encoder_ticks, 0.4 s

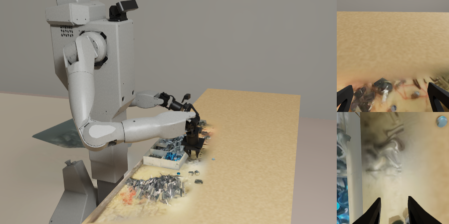R joints -27 -35 43 95 28 -35 81, 535 -109 66, -1 29 -96, 100 3 -1, 33. L joints -32 3 2 -127 4 27 1, 437 236 131, 92 -2 -38, -2 -100 2, 89. Camera 973 -1651 874, -33 88 -34, 94 35 0
1738,1649,2540,3127,2368,1649,2971,33,1684,2082,2073,605,2093,2357,2061,89

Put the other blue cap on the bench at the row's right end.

1794,1554,2506,3190,2301,1689,2940,34,1684,2082,2073,605,2093,2357,2061,89
